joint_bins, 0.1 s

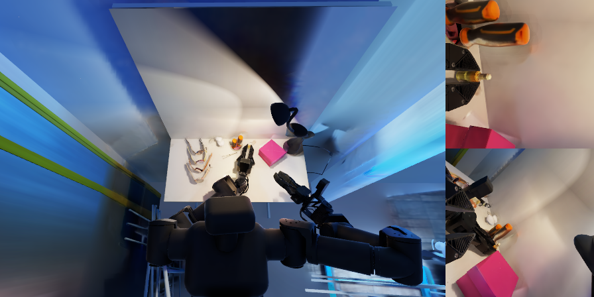R joints -26 -121 90 -148 -96 -40 24, 307 -250 166, 75 62 -24, 39 -70 -59, 29. L joints -15 2 -52 -96 17 19 42, 517 -132 21, 95 -24 -22, -24 -97 1, 15. Camera -9 1 1198, 40 1 -92, 1 -100 -1

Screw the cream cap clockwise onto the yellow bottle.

128 128 128 128 128 128 128 74 128 128 128 129 128 127 128 0
